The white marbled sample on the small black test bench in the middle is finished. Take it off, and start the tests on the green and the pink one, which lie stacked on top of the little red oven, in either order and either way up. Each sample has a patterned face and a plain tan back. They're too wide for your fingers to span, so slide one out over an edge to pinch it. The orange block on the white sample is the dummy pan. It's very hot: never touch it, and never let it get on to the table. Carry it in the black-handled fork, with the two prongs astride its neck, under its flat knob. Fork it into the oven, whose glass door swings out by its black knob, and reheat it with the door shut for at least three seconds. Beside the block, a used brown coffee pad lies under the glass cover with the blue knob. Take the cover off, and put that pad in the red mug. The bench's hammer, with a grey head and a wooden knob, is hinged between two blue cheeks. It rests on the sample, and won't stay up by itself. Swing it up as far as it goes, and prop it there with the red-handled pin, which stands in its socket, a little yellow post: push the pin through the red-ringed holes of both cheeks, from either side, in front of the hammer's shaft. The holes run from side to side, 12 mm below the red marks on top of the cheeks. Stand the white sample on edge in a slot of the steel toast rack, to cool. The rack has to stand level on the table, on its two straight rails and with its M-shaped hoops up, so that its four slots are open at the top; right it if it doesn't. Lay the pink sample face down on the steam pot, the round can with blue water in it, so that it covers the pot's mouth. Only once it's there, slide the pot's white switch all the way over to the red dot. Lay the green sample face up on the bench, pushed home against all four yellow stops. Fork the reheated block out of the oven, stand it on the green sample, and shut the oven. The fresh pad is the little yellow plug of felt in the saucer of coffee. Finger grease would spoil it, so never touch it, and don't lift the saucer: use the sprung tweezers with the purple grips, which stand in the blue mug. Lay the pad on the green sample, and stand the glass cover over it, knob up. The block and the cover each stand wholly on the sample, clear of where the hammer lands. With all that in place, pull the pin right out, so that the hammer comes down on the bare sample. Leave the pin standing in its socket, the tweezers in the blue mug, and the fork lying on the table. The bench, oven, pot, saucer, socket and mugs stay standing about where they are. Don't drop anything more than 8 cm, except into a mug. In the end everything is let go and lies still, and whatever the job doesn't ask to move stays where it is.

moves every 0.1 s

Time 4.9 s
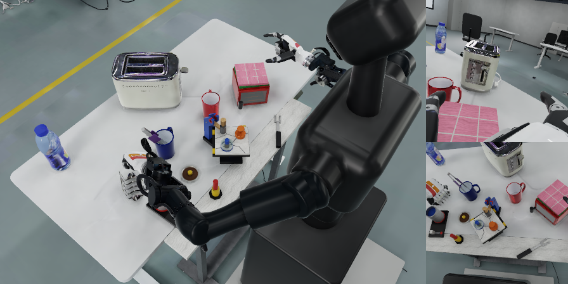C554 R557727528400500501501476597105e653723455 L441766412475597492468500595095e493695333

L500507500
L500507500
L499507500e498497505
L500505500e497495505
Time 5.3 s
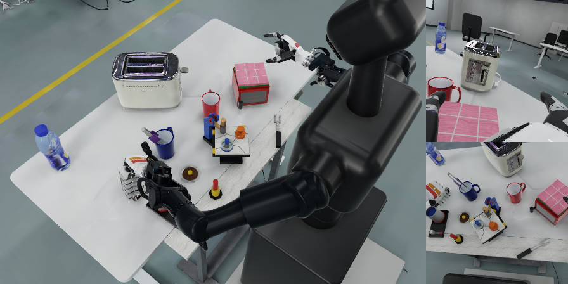C554 R557727528400500501501476597105e653723455 L442770411476597491468501595095e493696334

L497497503501500500460
L498497502501500500460
L500500500500500500460
L500500500500500500460
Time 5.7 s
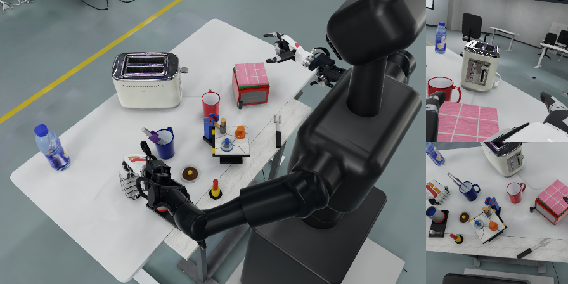C554 R557727528400500501501476597105e653723455 L441769411476597492468500595080e492695335

L500499500500500500460
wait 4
L499484500502498499490
L499469500503497497490
L495469500506494494490
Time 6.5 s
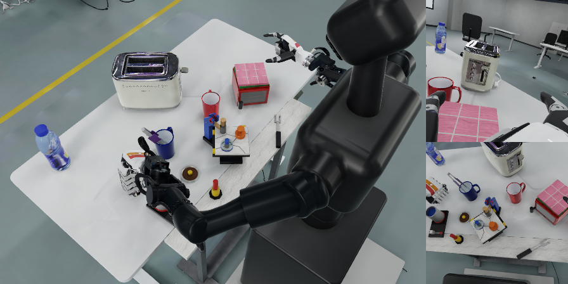C554 R557727528400500501501476597105e653723455 L441762412480598494465498594080e492692332

L494479498509492490490
L495488497510491488490
L494492496510490488490
L495495496509490488490
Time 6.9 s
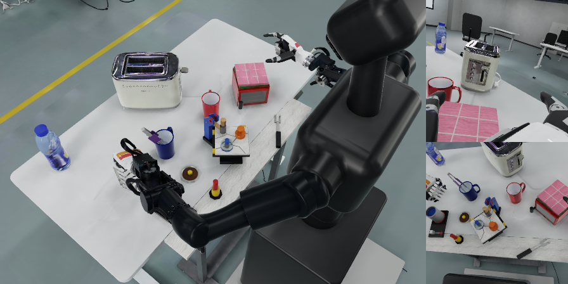C554 R557727528400500501501476597105e653723455 L439755412498600508452492587080e492691330

L496497496509490488490
L496498497510490488490
L495499497510490488490
L496500497509490487490
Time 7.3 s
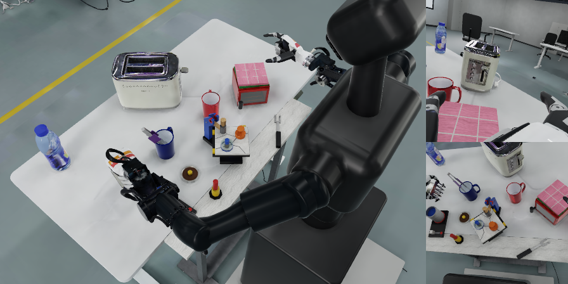C554 R557727528400500501501476597105e653723455 L437753411513596524437489577080e493693328

L497501498509491487490
L497501498510491488490
L497502498510490488490
L498504498510490487490
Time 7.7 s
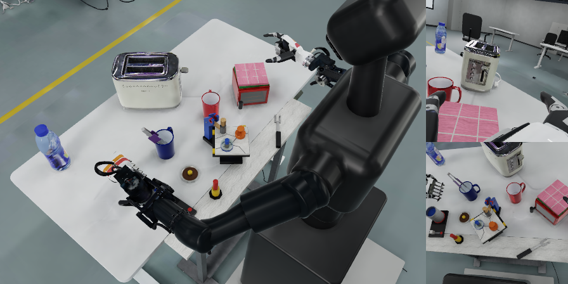C554 R557727528400500501501476597105e653723455 L435753411525588541425491566080e494696328

L498505499510490487490
L498507499510491487490
L498509499510491487490
L498514499508491489490
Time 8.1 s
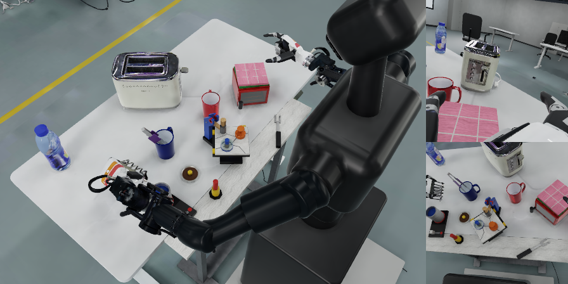C554 R557727528400500501501476597105e653723455 L433755410533575557416496553080e495700329

L500516500506493491490
L501515501506495493490
L501509501504498496490
L501508501
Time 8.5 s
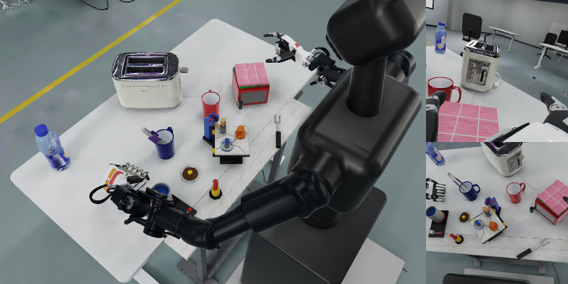C554 R557727528400500501501476597105e653723455 L433759410535569564412500548080e497703332

L501506501
L501507501
L501507501
L500507501
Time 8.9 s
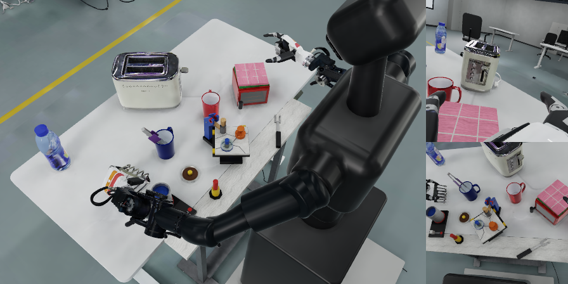C554 R557727528400500501501476597105e653723455 L433762410536568564412500548080e497704334

L500506502
L500504501
L501501502500500500519
L500500501500500500519
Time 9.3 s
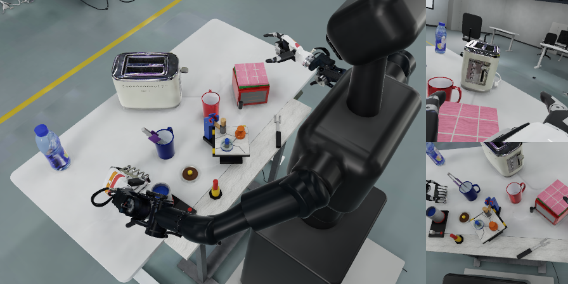C554 R557727528400500501501476597105e653723455 L433763410536568564412501548083e497705335

L500500501500500500515
L500500501500500500505
hold
hold
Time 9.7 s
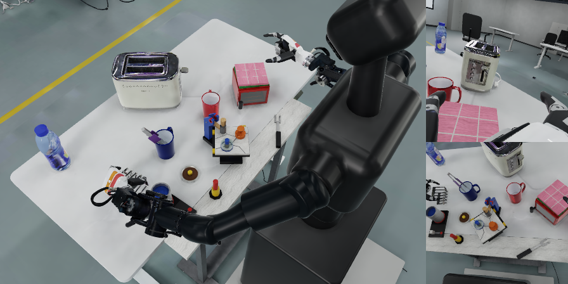C554 R557727528400500501501476597105e653723455 L433763410536568564412500548087e497704334

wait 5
L495489489499500501500
L489477478498500502500
L491482485491499506500
L498494499485499509500
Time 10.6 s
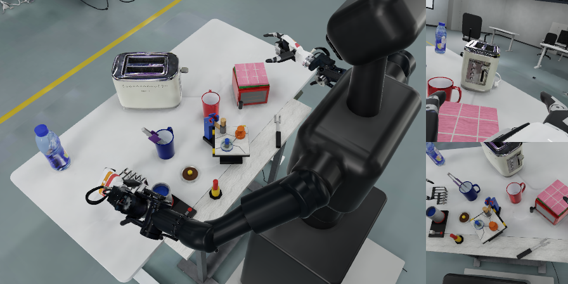C554 R557727528400500501501476597105e653723455 L431758405531576557412501547088e496700329

L506497510484501509500
L505496510485501509500
L504496511485501510500
L504497511485501510500
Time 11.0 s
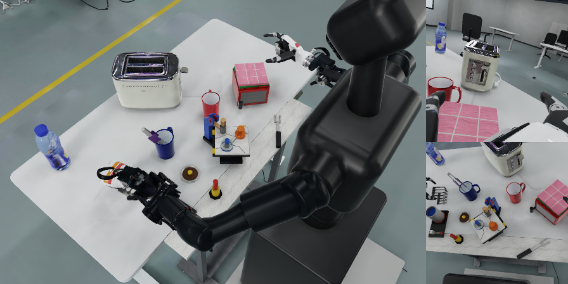C554 R557727528400500501501476597105e653723455 L433759408519591535412500547088e494698331

L506496514485501509500
L507497514485501508500
L507497515487501508500
L506498513489501507500
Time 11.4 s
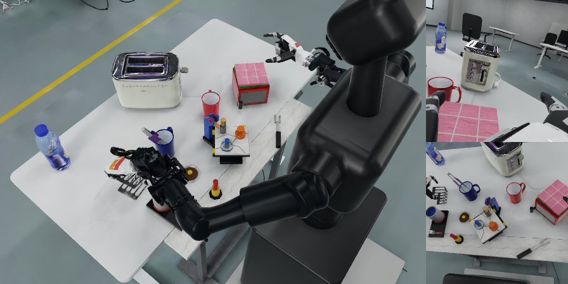C554 R557727528400500501501476597105e653723455 L434759411508599514412500547088e493697338

L506498511490501505500
L505498510491501505500
L505499510491501506500
L505500509490501505500
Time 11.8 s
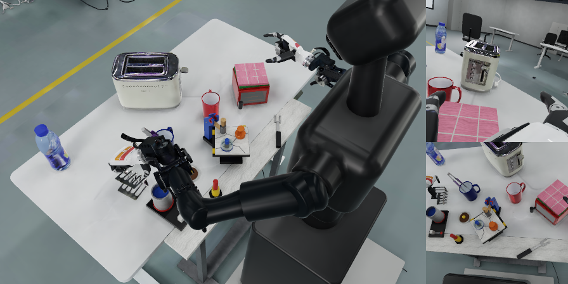C554 R557727528400500501501476597105e653723455 L436759414499600499412500548088e493697344

L504500508494501503500
L502499505
L500500501
Le502505500
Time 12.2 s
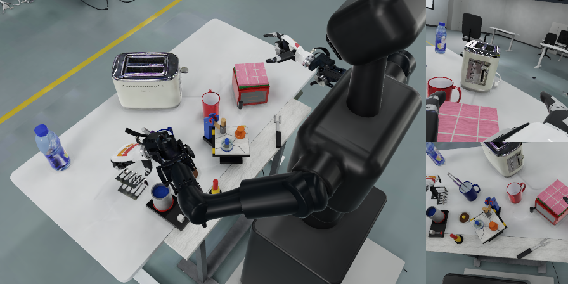C554 R557727528400500501501476597105e653723455 L436758416497600496412499548088e493697347

Le502505500
L503504499
L502502499
hold
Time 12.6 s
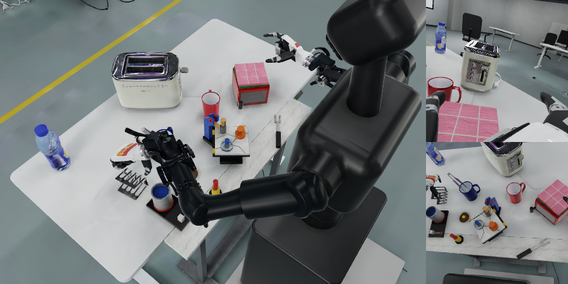C554 R557727528400500501501476597105e653723455 L436758416497600496412499548088e493698347

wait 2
L498509501
L495516501
L496519500
L499516500
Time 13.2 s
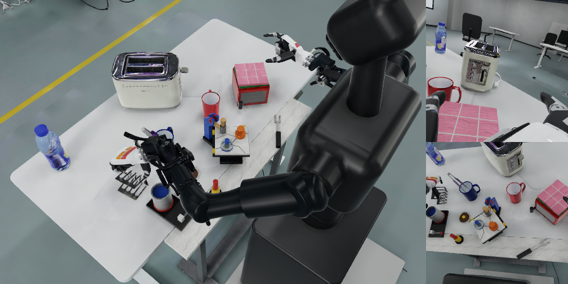C554 R557727528400500501501476597105e653723455 L435764416497600496412500548088e494700349

L501514500
L501508501
L500506500
L500507500
